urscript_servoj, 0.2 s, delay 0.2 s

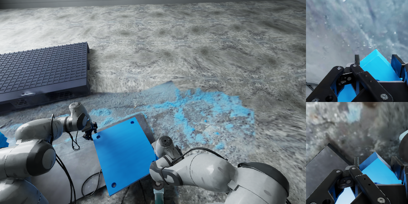R joints -8 -8 51 -154 16 150 -42, 316 -105 117, 1 5 -100, -95 31 1, 55. L joints 8 16 -6 -122 -1 134 111, 553 395 124, -7 -5 -100, 95 -31 -5, 56. Camera -47 -65 1133, 68 -1 -73, -3 -100 -2
servoj([-0.1319, -0.1464, 0.8884, -2.6895, 0.2860, 2.6259, -0.7352]) # right
rq_move(94) # right
servoj([0.1370, 0.2845, -0.1027, -2.1261, -0.0122, 2.3327, 1.9432]) # left
rq_move(91) # left

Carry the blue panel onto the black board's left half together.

servoj([-0.1402, -0.0509, 0.9653, -2.5838, 0.1512, 2.6547, -0.5177]) # right
rq_move(203) # right
servoj([0.1748, 0.2694, -0.1034, -2.1238, -0.0409, 2.2890, 2.0271]) # left
rq_move(203) # left
